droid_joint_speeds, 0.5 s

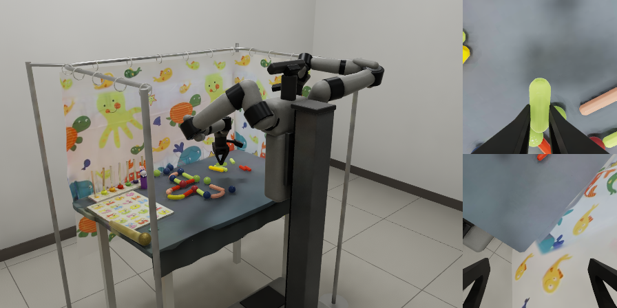R joints -134 100 -100 -141 68 80 -31, 198 -251 360, 29 1 -96, 62 -76 18, 89. L joints -49 31 -70 -113 -34 45 -81, 399 9 97, 1 0 -100, -90 43 -1, 16. Camera -1063 1170 821, 72 -60 -34, -64 -77 0

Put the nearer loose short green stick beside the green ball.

[0.00, 0.00, 0.00, 0.00, 0.00, 0.00, 0.00, 0.01, 0.41, 0.52, 0.40, -0.37, 0.23, 0.95, 0.28, 0.98]
